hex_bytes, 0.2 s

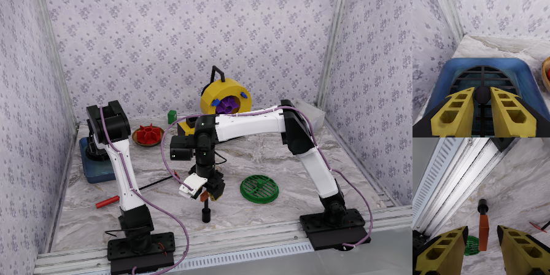R -1 823 836, 2 100 0, -81 1 59, 46. L -421 886 1192, -27 55 79, 95 1 32, 22. Camera 941, 0 58 81, 100 0 0

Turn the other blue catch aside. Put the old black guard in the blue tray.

8008008008008008007FF7FE80080480480B804FFF
